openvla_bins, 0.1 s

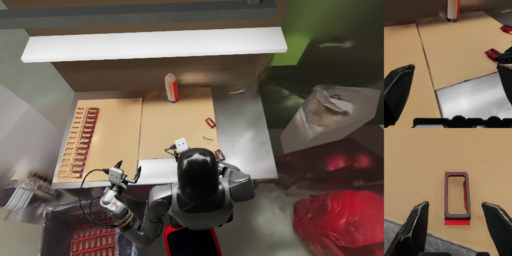R -54 107 1109, -24 -28 93, 94 -32 14, 54. L -259 157 940, 28 -70 66, 96 23 -17, 82. Camera 1068, -1 -46 -89

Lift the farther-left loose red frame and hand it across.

128 128 129 128 128 128 169 128 128 128 128 128 128 255
